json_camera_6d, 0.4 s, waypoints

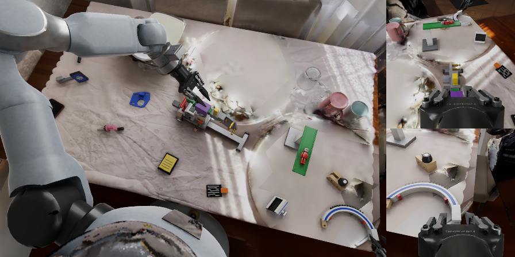R 657 391 892, 4 -38 92, 100 3 -3, 37. L 48 -95 893, 61 59 53, -53 80 -28, 27. Camera 1011, 0 -35 -94
{"right": {"position": [0.657, 0.391, 0.892], "rotation": [0.020, -0.923, -0.383, 0.999, 0.033, -0.025], "gripper": 0.037}, "left": {"position": [0.048, -0.095, 0.893], "rotation": [0.592, 0.105, -0.799, -0.526, 0.802, -0.284], "gripper": 0.027}}

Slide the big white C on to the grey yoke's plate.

{"right": {"position": [0.658, 0.382, 0.914], "rotation": [0.018, -0.924, -0.383, 0.999, 0.032, -0.030], "gripper": 0.036}, "left": {"position": [0.048, -0.095, 0.893], "rotation": [0.593, 0.105, -0.798, -0.525, 0.802, -0.285], "gripper": 0.028}}
